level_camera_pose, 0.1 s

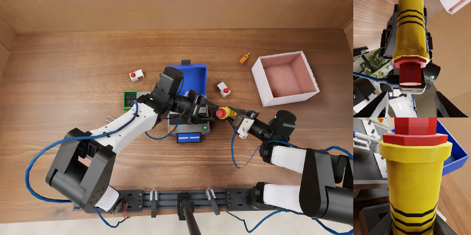R 197 693 243, -74 26 62, 39 -58 71, 34. L 121 613 216, 94 32 -12, 29 -56 78, 44. Camera 787, 0 95 31, 100 0 0
R549673311426526562539442571034 L530653304594532488529444578044

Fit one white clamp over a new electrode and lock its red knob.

R550672311427526563539441570022 L517648309587546486541446574045
